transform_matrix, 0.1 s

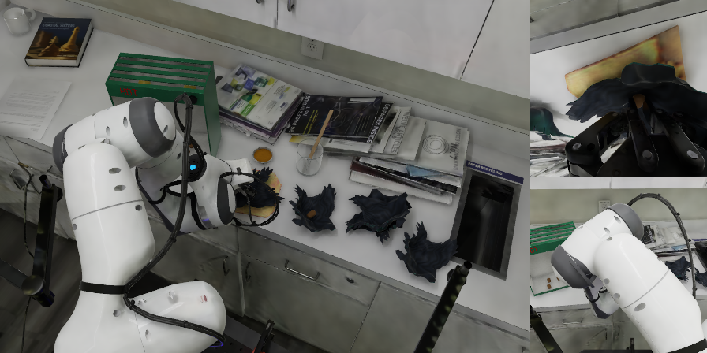R 581 164 32, 53 -9 -85, 17 99 0, 16. Camera -135 -285 1227, 52 28 -80, 47 -88 0
matrix: -0.833 0.169 0.526 0.581 0.142 0.986 -0.093 0.164 -0.534 -0.003 -0.845 0.032; gripper: 0.016

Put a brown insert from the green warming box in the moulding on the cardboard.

matrix: -0.835 0.176 0.521 0.576 0.150 0.984 -0.092 0.165 -0.529 0.001 -0.849 0.023; gripper: 0.000
